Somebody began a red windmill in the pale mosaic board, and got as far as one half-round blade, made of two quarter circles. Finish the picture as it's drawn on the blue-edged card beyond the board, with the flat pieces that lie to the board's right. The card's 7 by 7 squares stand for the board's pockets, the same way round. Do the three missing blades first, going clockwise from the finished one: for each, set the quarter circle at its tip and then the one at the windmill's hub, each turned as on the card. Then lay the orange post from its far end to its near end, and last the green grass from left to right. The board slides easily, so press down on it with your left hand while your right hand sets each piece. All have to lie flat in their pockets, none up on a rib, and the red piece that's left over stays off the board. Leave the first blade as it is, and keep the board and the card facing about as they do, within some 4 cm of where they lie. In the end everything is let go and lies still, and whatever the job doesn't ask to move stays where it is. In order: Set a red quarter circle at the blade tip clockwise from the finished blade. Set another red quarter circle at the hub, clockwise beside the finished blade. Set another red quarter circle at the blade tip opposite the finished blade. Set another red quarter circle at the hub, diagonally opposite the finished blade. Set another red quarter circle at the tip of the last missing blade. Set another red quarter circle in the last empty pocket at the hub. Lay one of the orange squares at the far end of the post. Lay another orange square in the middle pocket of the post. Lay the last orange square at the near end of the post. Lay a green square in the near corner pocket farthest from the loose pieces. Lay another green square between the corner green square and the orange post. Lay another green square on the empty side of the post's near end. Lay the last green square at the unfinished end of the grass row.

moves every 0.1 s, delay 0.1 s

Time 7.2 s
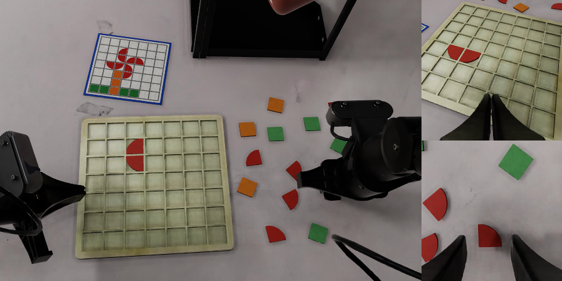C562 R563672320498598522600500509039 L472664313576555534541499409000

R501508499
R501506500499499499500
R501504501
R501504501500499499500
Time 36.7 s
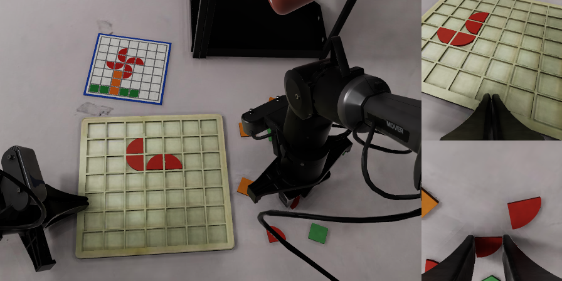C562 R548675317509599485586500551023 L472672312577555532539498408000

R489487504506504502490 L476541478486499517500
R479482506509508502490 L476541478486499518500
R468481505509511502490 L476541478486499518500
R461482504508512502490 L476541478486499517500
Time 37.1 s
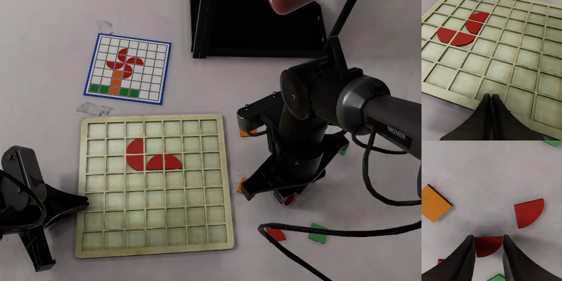C562 R543672317507599491588498547023 L472672312577555532539498408000

R467485504507510502490 L476541478486499518500
R466486504506510502490 L476541478486499518500
R462487504505511502490 L476541478486499518500
R463488504505510502490 L476541478486499518500
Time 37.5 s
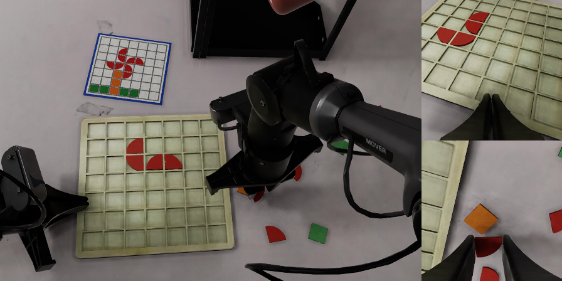C562 R531669318504600497593497537023 L472672312577555532539498408000

R462492501503510501490 L476541478486499518500
R462496498501511500490 L476541478486499518500
R466497498501510499490 L476541478486499518500
R466498497501511498490 L476541478486499518500
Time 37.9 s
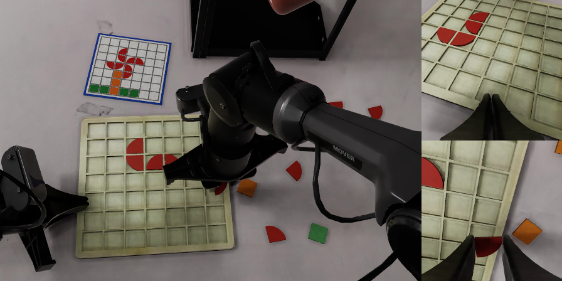C562 R517668318502600501596498528023 L472672312577555532539498408000

R464499497501511498490 L476541478486499518500
R468499498500510498490 L476541478486499518500
R472501498500510498490 L476541478486499518500
R477502498500509497490 L476541478486499518500
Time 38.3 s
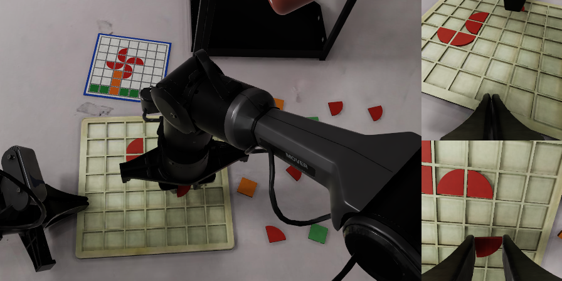C562 R504669317503600502598497519023 L472672312577555532539498408000

R482502499500509497490 L476541478486499518500
R488501499500506497490 L476541478486499518500
R492502499500505498490 L476541478486499518500
R494503499500505497490 L476541478486499518500
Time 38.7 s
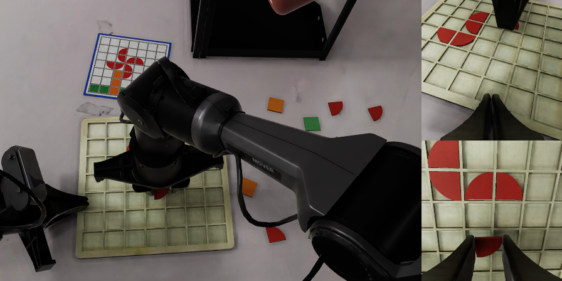C562 R498670317505600502599495512023 L472672312577555532539498408000

R494503499500505497490 L476541478486499518500
R497502499500504498490 L476541478486499518500
R500502499499502498490 L476541478486499518500
R502503499499501497490 L476541478486499518500
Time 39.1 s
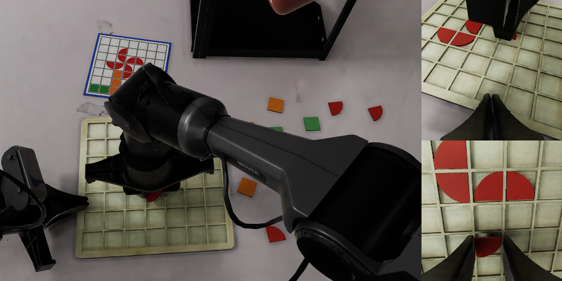C562 R496672316506600502599494509023 L472672312577555532539498408000

R504505500499501497490 L476541478486499518500
R504505499498501497490 L476541478486499518500
R504502499 L476541478486499518500
R503500500 L476541478486499518500
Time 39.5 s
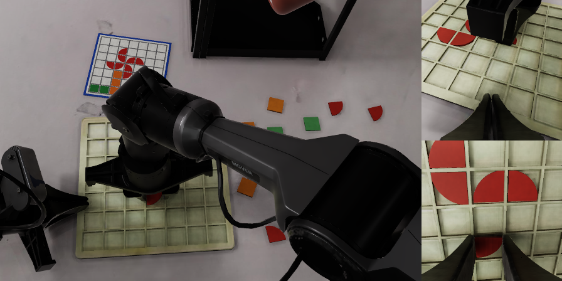C562 R496674316508600501599492509023 L472672312577555532539498408000

R503500500 L476541478486499518500
R503499500 L476541478486499518500
R503500500 L476541478486499518500
R503500500 L476541478486499518500
R503499500 L476541478486499518500
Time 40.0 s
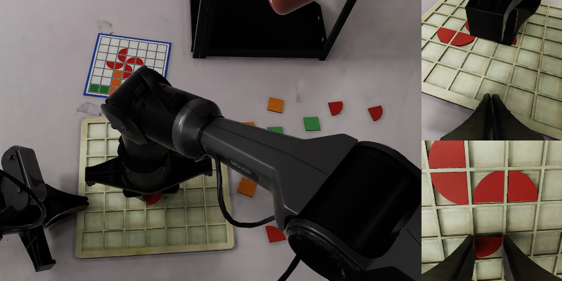C562 R496674316508600501599492509023 L472672312577555532540498408000

R503499500 L476541478486499518500
R503500500 L476541478486499518500
L476541478486499518500
L476541478486499518500
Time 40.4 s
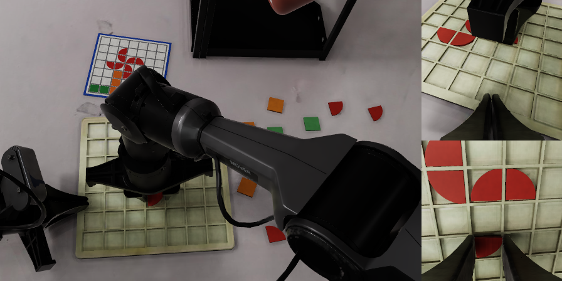C562 R497674316509600500599491509023 L472672312577555532540498408000

L476541478486499518500
R497501500501506501490 L476541478486499518500
R494501499501512502490 L476541478486499518500
R494501499501510502490 L476541478486499518500
R493501497500506502490 L476541478486499518500
R491501494499502503490 L476541478486499518500
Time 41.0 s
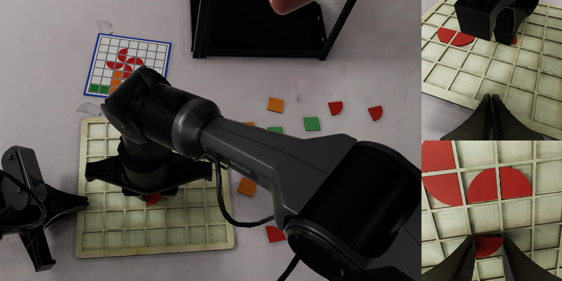C562 R496674316509600500600491499023 L472672312577555532540498408000

R491501494 L476541478486499518500
R491502492 L476541478486499518500
R491502489498500502490 L476541478486499518500
R492502489497501502490 L476541478486499518500
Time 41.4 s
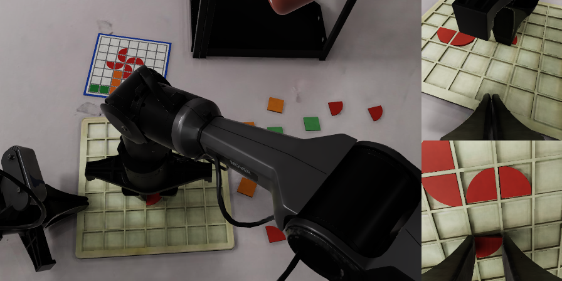C562 R496674316509600500600491498023 L472672312577555532540498408000

R492502489497500502490 L476541478487499518500
R492502490498500502490 L476541478487499518500
R492502491 L476541478486499518500
R492502491 L476541478486499518500
R492502491 L476541478486499518500
R493502491 L476541478486499518500
R493502492 L476541478486499518500
R494502492 L476541478487499518500
R498500497499500500516 L476541478486499518500
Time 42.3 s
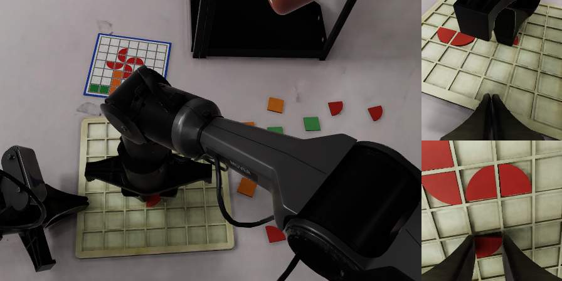C562 R496674315509600499600491498023 L472672312577555532540498408000

R501499501501500500516 L476541478486499518500
R501498502501500500510 L476541478486499518500
R503497506 L476541478486499518500
R503492507 L476541478487499518500
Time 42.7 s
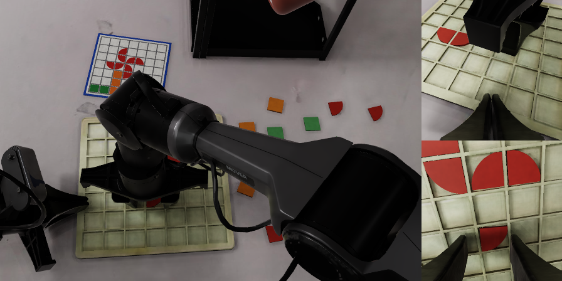C562 R495674313509600498600491499037 L472672312577555532540498408000

R503487507 L476541478486499518500
R511484505505498502500 L476541478486499518500
R520481504508496504500 L476541478486499518500
R531482502510494506500 L476541478486499518500
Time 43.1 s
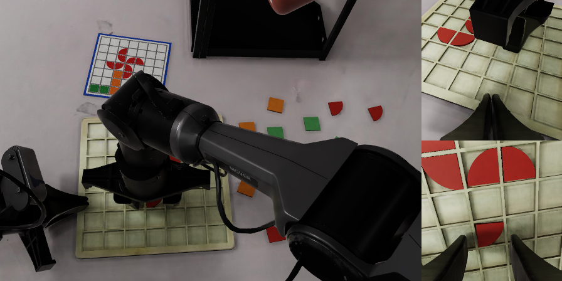C562 R498672311508600498600492499037 L472672312577555532540498408000

R538485503512492507500 L476541478487499518500
R534488506511493506500 L476541478486499518500
R536491505511493505500 L476541478486499518500
R538493503511493504500 L476541478487499518500
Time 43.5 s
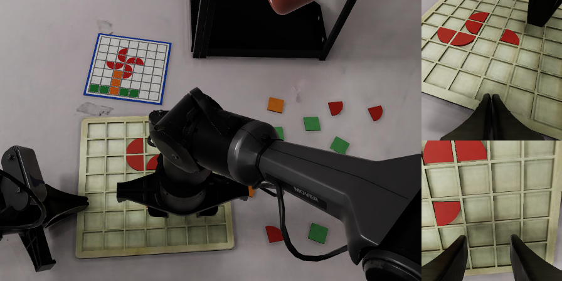C562 R508670308501600505600498505037 L472672312577555532540498408000

R541494502511493504500 L476541478486499518500
R542496501511493503500 L476541478486499518500
R543498501511492503500 L476541478487499518500
R541499500511492502500 L476541478487499518500
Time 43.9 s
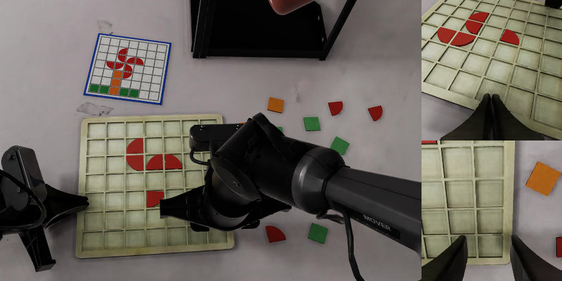C562 R522670304497599512599502510037 L472672312577555532540498408000

R529498504509494502500 L476541478486499518500
R524499505508494501500 L476541478486499518500
R522500505507495501500 L476541478487499518500
R522500503507495501500 L476541478486499518500
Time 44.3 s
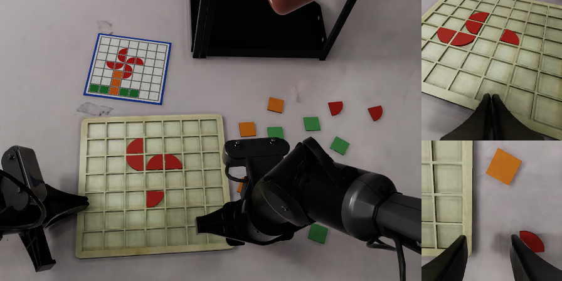C562 R531672302495599516599503515037 L472672312577555532540498408000

R520500503506495500500 L476541478487499518500
R515498505506495500500 L476541478486499518500
R513498506505496500500 L476541478486499518500
R511499507504497500500 L476541478487499518500
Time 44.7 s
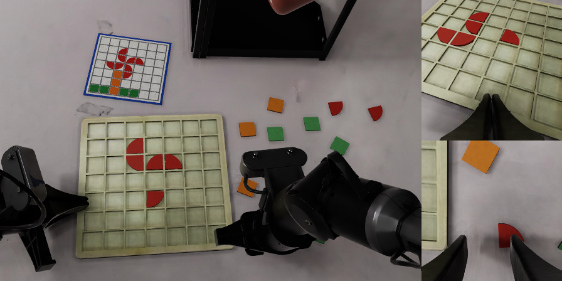C562 R536673301494598517598503518037 L472672312577555532540498408000

R510499506504497500500 L476541478486499518500
R510500505504497500500 L476541478486499518500
R509500505504497500500 L476541478486499518500
R509499505503498500500 L476541478487499518500
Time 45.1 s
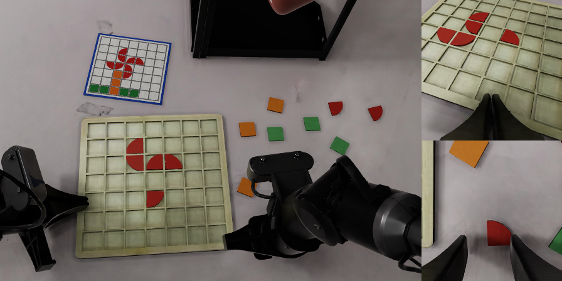C562 R539675300495598517598502519037 L472672312577555532540498408000

R506497507503498500500 L476541478486499518500
R504496508504498500500 L476541478486499518500
R503496508504499501500 L476541478487499518500
R502496508504499501500 L476541478486499518500
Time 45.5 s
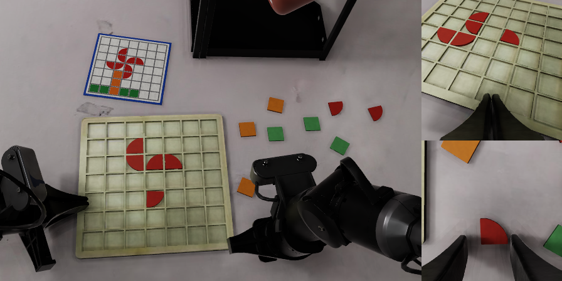C562 R540675300495598517598501520037 L472672312577555532540498408000

R502495507504499501500 L476541478486499518500
R502495508504499501500 L476541478486499518500
R502496506 L476541478486499518500
R502498504 L476541478486499518500
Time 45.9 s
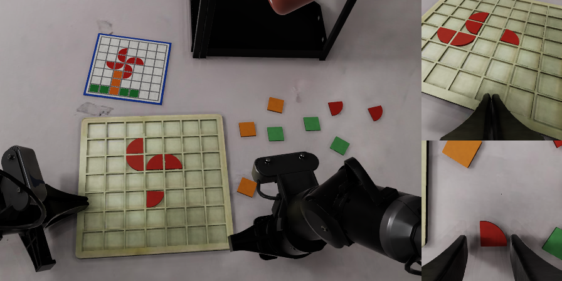C562 R540674301494598519598502520037 L472672312577555532540498408000

R501499502 L476541478486499518500
L476541478486499518500
L476541478486499518500
L476541478487499518500
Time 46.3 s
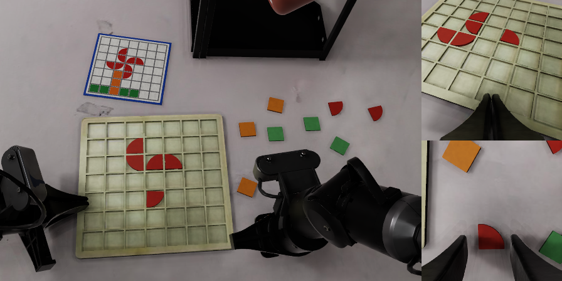C562 R540674301494598520598502521037 L472672312577555532540498408000

R501501499499500499500 L476541478487499518500
R501503499 L476541478486499518500
R502505498498500498500 L476541478486499518500
R502507497497500498500 L476541478486499518500
R505512491494501497500 L476541478486499518500
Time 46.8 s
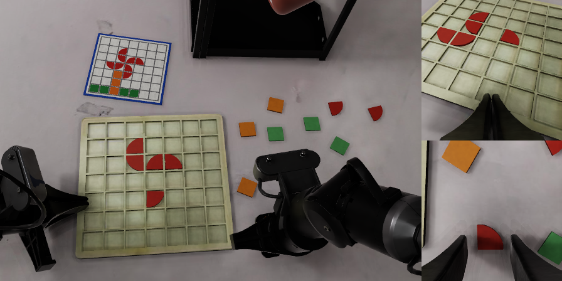C562 R540674302494598520598501522037 L472672312577555532540498408000

R508515487492501495500 L476541478486499518500
R505510491494501497500 L476541478487499518500
R502504496497501499500 L476541478486499518500
R501504497498501499476 L476541478486499518500
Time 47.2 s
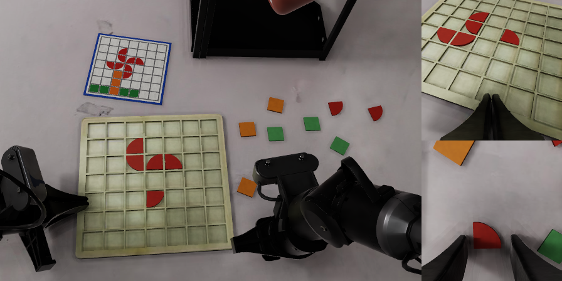C562 R541676301496598518598500522037 L472672312577555532540498408000

R501503497498501499476 L476541478486499518500
R501503497498501499488 L476541478486499518500
R501504496498501499492 L476541478487499518500
R500503497498501499492 L476541478486499518500
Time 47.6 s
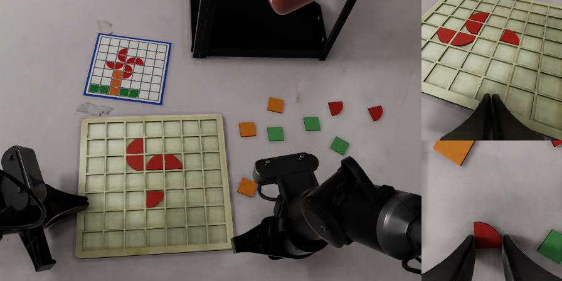C562 R541676301496598518598500522023 L472672312577555532540498408000

R500502498499501500492 L476541478486499518500
R498496501501501501490 L476541478486499518500
R496491504503500502490 L476541478487499518500
R486486509503501503490 L476541478486499518500
R478483512502502502490 L476541478486499518500
R468484515499504501490 L476541478487499518500
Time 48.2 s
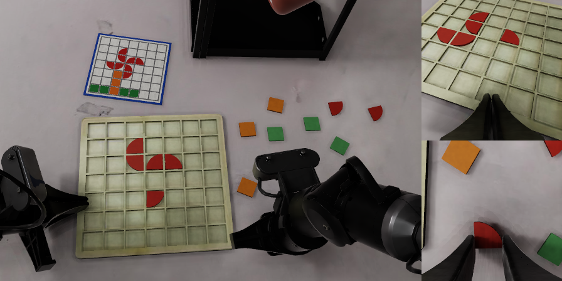C562 R538672304493597522598502521023 L472672312577555532540498408000

R463486515497504500490 L476541478486499518500
R466491512495504499490 L476541478486499518500
R466496511494504497490 L476541478486499518500
R464498510493504497490 L476541478487499518500
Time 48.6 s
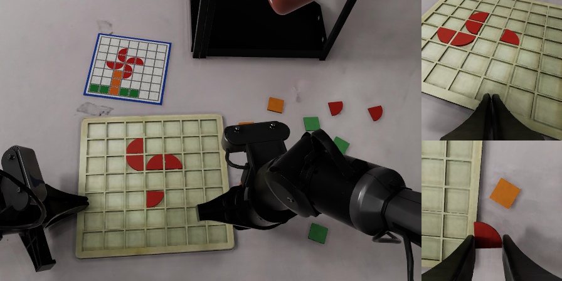C562 R526667310493597521598503518023 L472672312577555532540498408000

R461499510492504497490 L476541478487499518500
R474500505494503497490 L476541478486499518500
R473502505493504497490 L476541478486499518500
R469504506492504496490 L476541478487499518500
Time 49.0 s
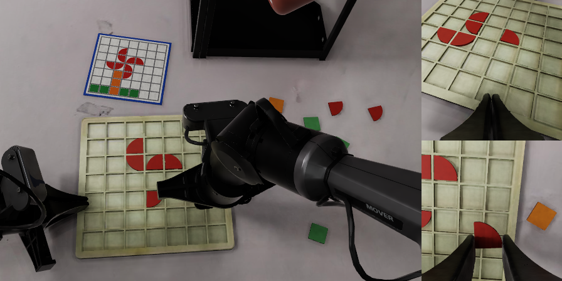C562 R515666314495598518599501517023 L472672312577555532540498408000

R463504508491504496490 L476541478486499518500
R474504503493504497490 L476541478486499518500
R477506500493504496490 L476541478486499518500
R478508500492504496490 L476541478486499518500
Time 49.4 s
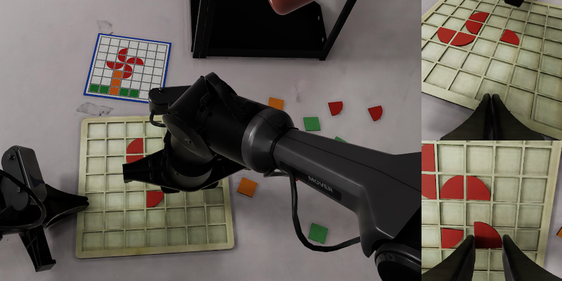C562 R505667318499599514599499514023 L472672312577555532540498408000

R477508501492504496490 L476541478486499518500
R482507499493503496490 L476541478487499518500
R486508497493503496490 L476541478486499518500
R488509495494502496490 L476541478486499518500
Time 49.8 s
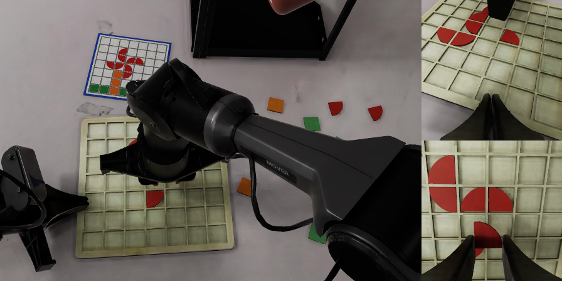C562 R499669320503600509599496512023 L472672312577555532540498408000

R490509495494502497490 L476541478487499518500
R491508494495502497490 L476541478486499518500
R494509493495502497490 L476541478486499518500
R497510492495502497490 L476541478486499518500
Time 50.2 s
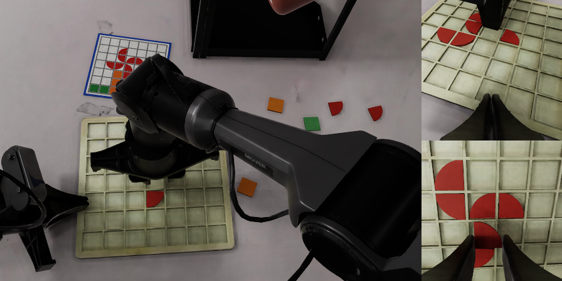C562 R497671321506600506599494511023 L472672312577555532540498408000

R499510491495502498490 L476541478486499518500
R499510491495502498490 L476541478486499518500
R499507492496502498490 L476541478486499518500
R499506493497501498490 L476541478487499518500
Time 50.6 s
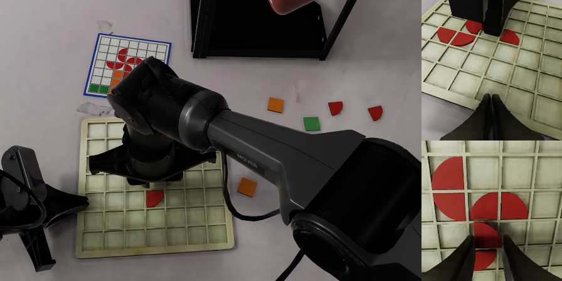C562 R497673320507600505599493511023 L472672312577555532540498408000

R499504493497501499490 L476541478487499518500
R498503493497501499490 L476541478486499518500
R498503493497501499490 L476541478486499518500
R498503493497501499490 L476541478487499518500
R498503494497501499490 L476541478487499518500
R499502496 L476541478486499518500
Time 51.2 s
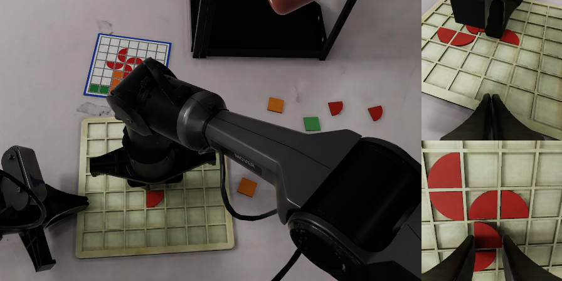C562 R497673320508600503599492510023 L472672312577555532540498408000

R500502497 L476541478486499518500
R500502498 L476541478486499518500
R500502498 L476541478486499518500
L476541478486499518500
